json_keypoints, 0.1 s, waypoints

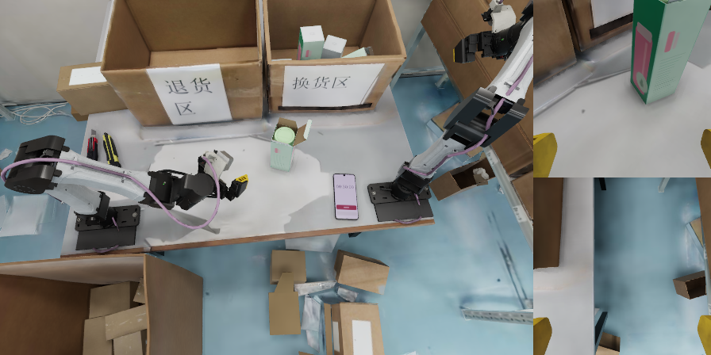R 274 -649 316, 50 -3 -87, 0 -100 4, 94. L 75 59 145, 63 -66 -41, -72 -69 1, 94. Camera -301 -18 911, 40 -3 -92, -9 -100 -1
{"right": {"points": [214.6, -645.2, 419.9, 274.3, -591.9, 313.7, 274.3, -706.2, 318.0]}, "left": {"points": [-0.8, 138.4, 194.0, 33.5, 19.2, 146.2, 116.0, 98.5, 144.5]}}

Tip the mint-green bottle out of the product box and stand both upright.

{"left": {"points": [-20.8, 70.2, 184.7, 14.8, -52.5, 148.1, 97.6, 26.3, 143.1]}}
